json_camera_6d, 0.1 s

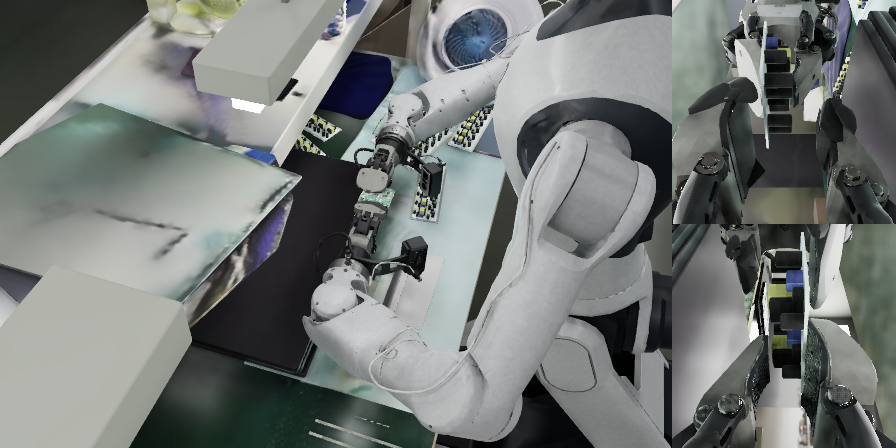R 65 -59 1285, -33 68 -65, -1 -69 -72, 17. L 69 -18 1252, 30 -68 67, 1 70 71, 30. Camera 1044, 0 -70 -72
{"right": {"position": [0.065, -0.059, 1.285], "rotation": [0.943, 0.234, -0.236, -0.010, -0.691, -0.723], "gripper": 0.017}, "left": {"position": [0.069, -0.018, 1.252], "rotation": [0.953, 0.208, -0.220, 0.011, 0.703, 0.711], "gripper": 0.030}}

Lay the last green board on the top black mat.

{"right": {"position": [0.066, -0.059, 1.285], "rotation": [0.943, 0.234, -0.236, -0.010, -0.691, -0.723], "gripper": 0.000}, "left": {"position": [0.074, -0.026, 1.254], "rotation": [0.949, 0.227, -0.219, 0.001, 0.694, 0.720], "gripper": 0.030}}
